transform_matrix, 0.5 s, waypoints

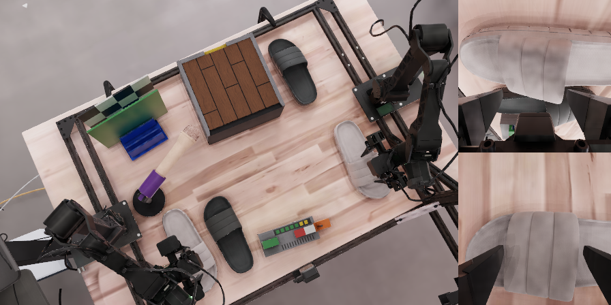R -188 -307 76, 2 40 -92, 100 -2 1, 79. L -197 289 76, 1 -50 -87, 100 2 0, 78. Camera -164 170 1386, 16 -9 -98, -45 -89 1
right matrix: 0.010 1.000 0.018 -0.188 0.917 -0.016 0.398 -0.307 0.398 0.012 -0.917 0.076; gripper: 0.079
left matrix: -0.014 1.000 0.013 -0.197 0.867 0.018 -0.497 0.289 -0.497 0.004 -0.867 0.076; gripper: 0.078

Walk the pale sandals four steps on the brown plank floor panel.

right matrix: -0.035 0.992 0.121 -0.192 0.917 -0.016 0.398 -0.308 0.396 0.125 -0.910 0.056; gripper: 0.071
left matrix: 0.041 0.993 0.109 -0.201 0.869 0.019 -0.495 0.289 -0.494 0.115 -0.862 0.055; gripper: 0.071
